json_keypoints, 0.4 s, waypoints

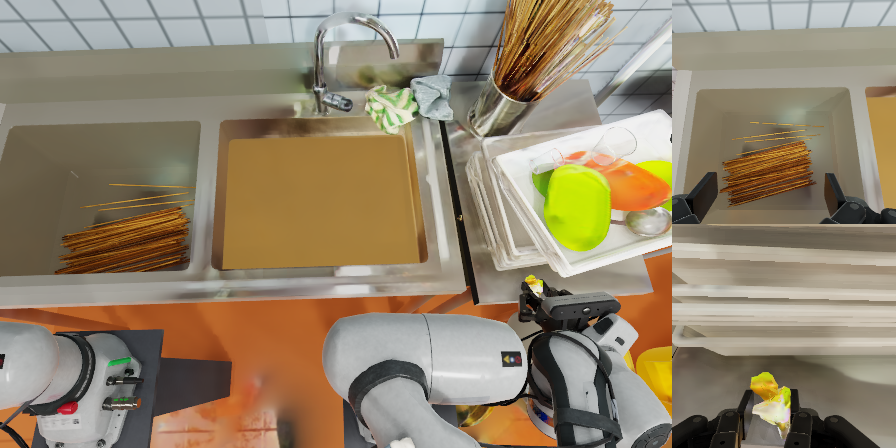R 146 -631 26, 76 2 -65, 7 -100 6, 34. L 345 362 389, 45 0 -89, -1 -100 -1, 90. Camera -11 -193 882, 35 -1 -94, -2 -100 0
{"right": {"points": [55.0, -633.2, 103.9, 143.9, -604.0, 24.0, 147.9, -658.0, 27.1]}, "left": {"points": [290.9, 362.0, 496.0, 344.1, 307.7, 388.3, 345.4, 417.3, 389.4]}}

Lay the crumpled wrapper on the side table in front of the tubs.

{"right": {"points": [57.6, -639.5, 103.4, 149.4, -627.8, 26.4, 150.5, -647.7, 27.3]}}
